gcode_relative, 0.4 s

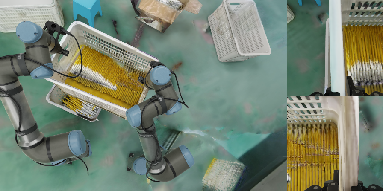R 463 -163 605, 20 -7 -98, -24 -97 2, 13. L 547 310 609, 30 -9 -95, -25 -97 2, 13. Camera 142 21 1503, 27 -18 -95, 13 -97 22

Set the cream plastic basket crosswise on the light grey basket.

T1 G91 G1 X4.7 Y18.4 Z-2.4 A0.0 B0.0 C0.0 S0.0
T2 G91 G1 X4.8 Y18.5 Z-3.0 A0.0 B0.0 C0.0 S0.2
